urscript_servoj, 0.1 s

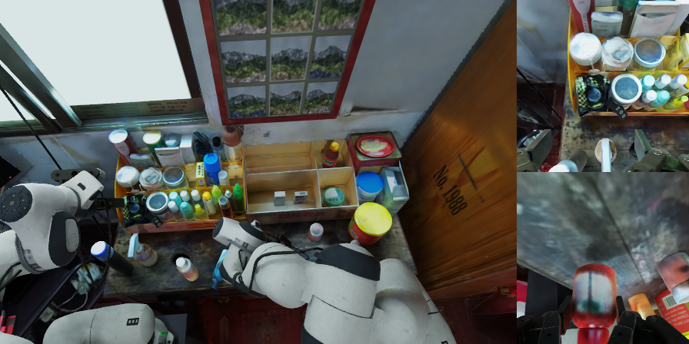R joints -73 -35 132 -127 7 106 -12, 229 -139 69, -13 -72 -68, 90 -38 23, 49. L joints 5 -64 5 -163 1 124 7, 343 442 387, 45 -1 -89, 1 -100 1, 88. Camera -93 -8 1179, 55 -2 -83, -7 -100 -2
servoj([-1.2777, -0.6093, 2.3099, -2.2223, 0.1231, 1.8549, -0.2114]) # right
rq_move(112) # right
servoj([0.0836, -1.1237, 0.0895, -2.8437, 0.0194, 2.1695, 0.1245]) # left
rq_move(0) # left

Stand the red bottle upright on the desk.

servoj([-1.3596, -0.6436, 2.3673, -2.1813, 0.0975, 1.7704, -0.3934]) # right
rq_move(227) # right
